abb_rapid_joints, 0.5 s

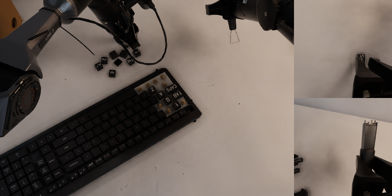R joints 17 118 -90 3 18 -2, 549 -136 110, 69 19 -70, 28 -96 1, 24. L joints -23 139 -123 -12 62 41, 507 80 25, 18 -26 -95, -82 -58 1, 21. Camera 21 -1 674, 45 4 -89, 6 -100 -2
T_ROB_R: MoveAbsJ [17.4,117.7,-89.7,3.4,18.2,-2.2], vmax, fine, tool0;
T_ROB_R: g_MoveTo 23.6;
T_ROB_L: MoveAbsJ [-22.5,138.8,-122.5,-11.8,61.6,41.2], vmax, fine, tool0;
T_ROB_L: g_MoveTo 20.9;

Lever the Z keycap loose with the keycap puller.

T_ROB_R: g_MoveTo 0.0;
T_ROB_L: MoveAbsJ [-24.3,130.9,-113.4,-11.4,58.7,37.6], vmax, fine, tool0;
T_ROB_L: g_MoveTo 27.0;
